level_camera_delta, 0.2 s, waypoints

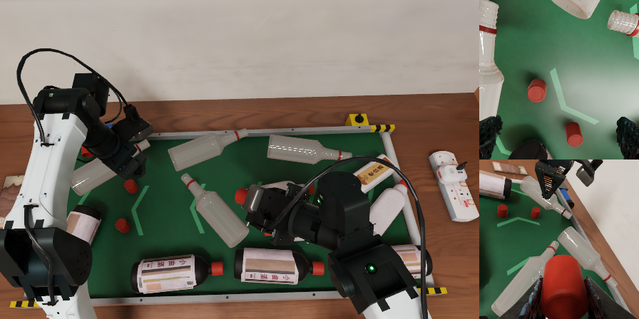R 8 545 212, -78 40 49, 32 -42 85, 29. L -279 656 349, 12 99 7, 79 -5 -61, 89. Camera 843, -2 88 48, 100 2 0

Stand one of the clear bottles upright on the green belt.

R515495503515496478471 L457513526505514525506
